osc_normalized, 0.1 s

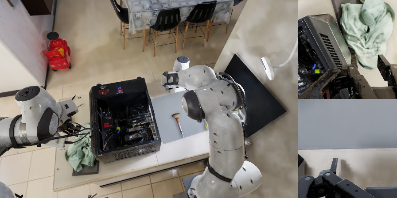R 666 -346 19, 6 0 -100, -9 100 0, 88. L 352 291 294, 0 0 -100, 37 93 0, 36. Camera 4 0 1041, 52 -12 -85, -22 -98 0

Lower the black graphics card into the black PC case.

[0.000, 0.000, 0.000, 0.000, 0.000, 0.000, -1.00, 0.000, 0.000, 0.000, 0.000, 0.000, 0.000, 0.19]
